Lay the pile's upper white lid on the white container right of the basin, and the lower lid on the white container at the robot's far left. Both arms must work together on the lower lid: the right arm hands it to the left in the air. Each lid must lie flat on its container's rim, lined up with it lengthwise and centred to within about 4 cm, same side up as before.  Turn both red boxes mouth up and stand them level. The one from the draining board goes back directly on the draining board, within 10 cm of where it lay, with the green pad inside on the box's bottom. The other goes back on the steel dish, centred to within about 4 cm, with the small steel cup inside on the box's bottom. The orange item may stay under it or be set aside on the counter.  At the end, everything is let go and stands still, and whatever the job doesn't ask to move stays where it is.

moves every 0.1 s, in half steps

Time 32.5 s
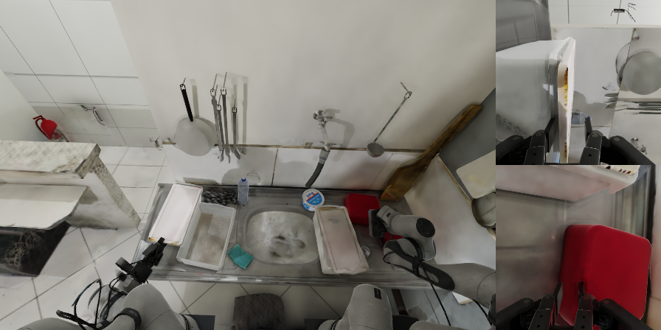C549 R664774394495586551504449586024e662661263 L409755358543499590499400500040e381652238

R504518544506502501500 L471498447
R504518530 L471498449
R504522503 L461478445
R502524488 L462460452
R501524480 L464454456
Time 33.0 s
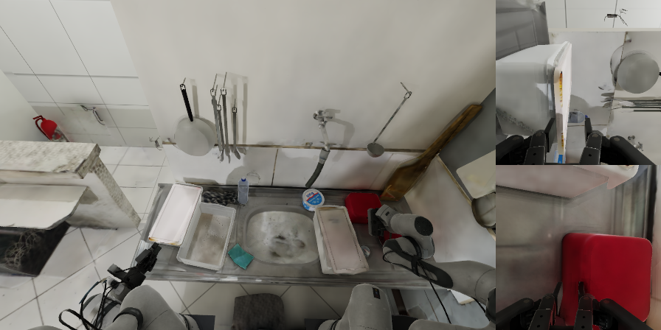C549 R665776395496586551504449586024e663662264 L403752351542498591500400498040e386646238

R498518486506500503500e511528478 L473454465
R495512495506500503500e512526482 L483458474
R492508503506500503500 L492462481
R491506509506500503500 L494468485
R490506513506500503500 L494472487
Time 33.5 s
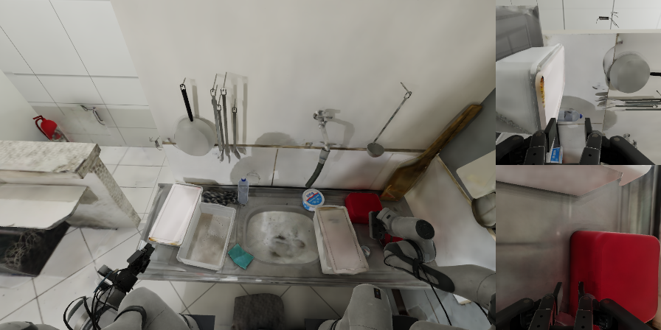C549 R665777392496586551504449586024e663663262 L400745348543499590501400498040e394637241

R492506513506500503500 L493476489
R494504513506500503500 L491478491
R497504510504500503500 L489478493
R503502508 L487478494499496496500
R507500505 L487482496499496496500
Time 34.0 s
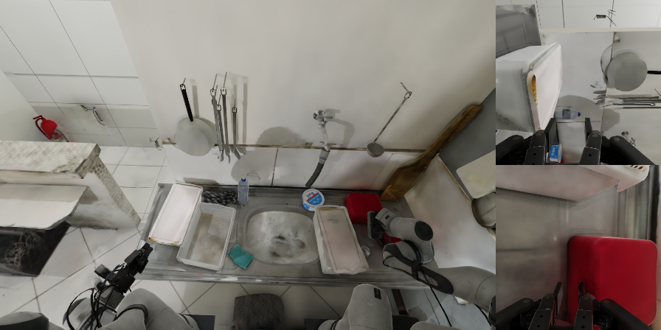C549 R664777393494585553505447585024e664665262 L399741346544499590501400498040e399633244

R506500503 L490488497499496496500
R504500499 L490492499497496494500
L490492501499496494500e509494505
L490492501499496494500
L490494501499496496500
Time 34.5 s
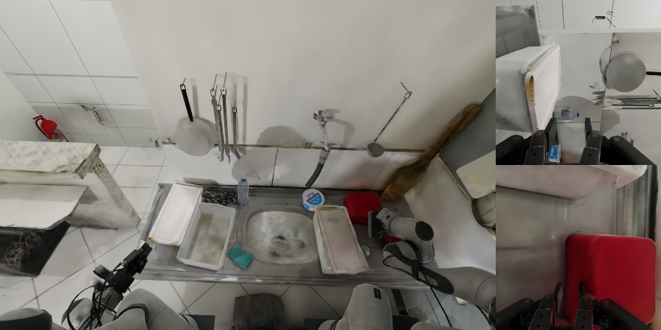C549 R664777394494584553505447585024e665666262 L399741346544499590501400499040e400632245

L492496499
L496498499
hold
hold
hold
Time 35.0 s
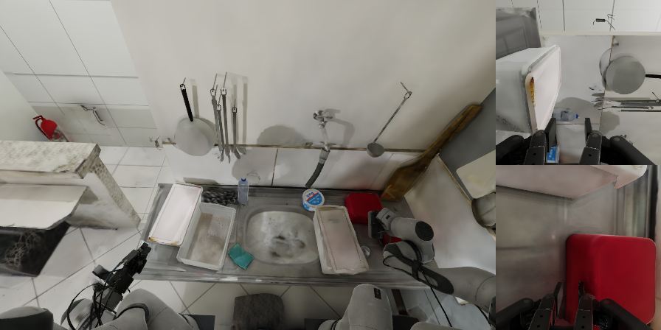C549 R664777394494584553505447585024e665666262 L398740346543499590499400499040e400632246

hold
hold
hold
R514506512
R525512525
R524508533500502500500
